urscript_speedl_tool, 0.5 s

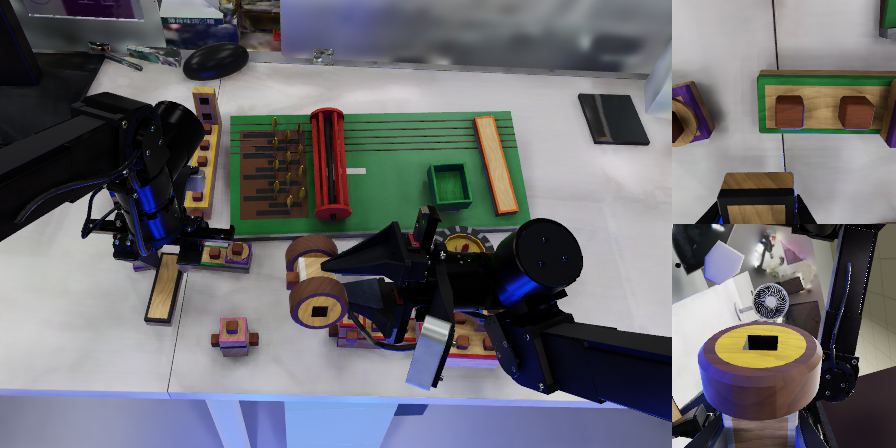R 21 477 271, -99 -10 -8, 7 -96 28, 31. L -176 650 382, 0 100 0, 100 0 -6, 31. Camera 700, 4 82 57, 100 -5 0

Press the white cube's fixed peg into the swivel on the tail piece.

speedl(in_tool([0.000, 0.000, 0.000, 0.00, 0.00, 0.00]), a=5) # right
rq_move(255) # right
speedl(in_tool([0.064, -0.079, 0.001, 0.00, 0.00, -0.41]), a=5) # left
rq_move(255) # left
